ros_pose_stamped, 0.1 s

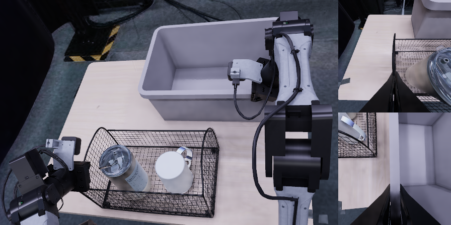R 406 -148 162, 9 46 -88, 99 0 10, 16. L 191 277 152, 73 2 -68, 2 -100 0, 3. Camera -123 -201 868, 53 31 -79, 17 -95 -25
right_pose: {position: {x: 0.4060, y: -0.1477, z: 0.1625}, orientation: {x: -0.679, y: -0.693, z: -0.203, w: 0.133}}
right_gripper: {position: 0.0165}
left_pose: {position: {x: 0.1912, y: 0.2774, z: 0.1516}, orientation: {x: -0.917, y: -0.011, z: -0.399, w: 0.004}}
left_gripper: {position: 0.0029}

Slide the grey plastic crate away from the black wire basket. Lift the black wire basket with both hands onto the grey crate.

right_pose: {position: {x: 0.4080, y: -0.1469, z: 0.1862}, orientation: {x: -0.670, y: -0.700, z: -0.212, w: 0.126}}
right_gripper: {position: 0.0000}
left_pose: {position: {x: 0.1913, y: 0.2906, z: 0.1615}, orientation: {x: -0.918, y: -0.012, z: -0.397, w: 0.005}}
left_gripper: {position: 0.0000}
